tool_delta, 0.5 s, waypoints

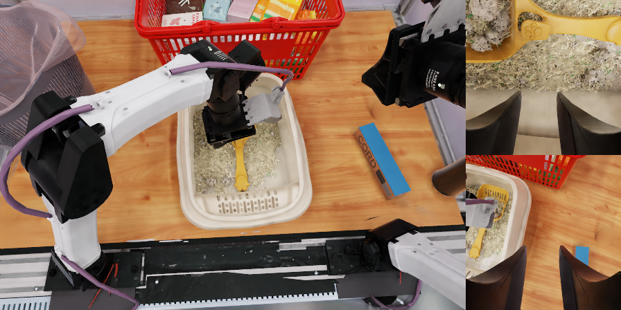R 220 366 287, -31 52 80, 93 0 36, 31. L -36 621 305, 15 99 2, 20 -1 -98, 39. Camera 717, 0 92 39, 100 0 0

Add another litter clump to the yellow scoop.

R500500500500500500499 L476570501484484489501
